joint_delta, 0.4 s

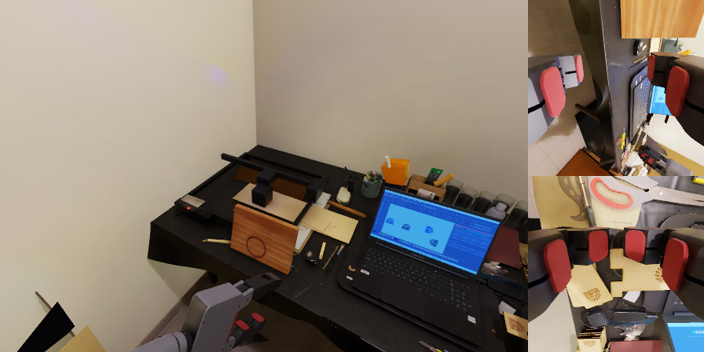R joints 124 -38 81 82 52 -110 29, 383 -717 69, 4 1 -100, 50 87 3, 3. L joints -71 -94 152 -123 29 62 -101, 529 1 101, 61 -55 -57, 43 -38 82, 106. Torso joints 582. Base. Camera 130 1 802, 83 0 -56, 0 -100 -1

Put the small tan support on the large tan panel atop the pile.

R531515493431502511446497 B500500500
